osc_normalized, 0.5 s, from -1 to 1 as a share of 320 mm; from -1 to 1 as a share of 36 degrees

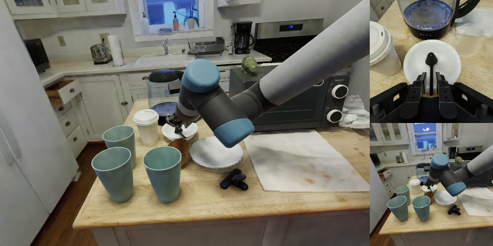R 773 119 86, 61 -25 -75, -38 -92 -1, 17. Camera 302 466 409, 70 -53 -48, -63 -77 -6

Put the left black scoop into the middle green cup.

[0.001, 0.000, 0.001, 0.000, 0.000, 0.000, 0.59]
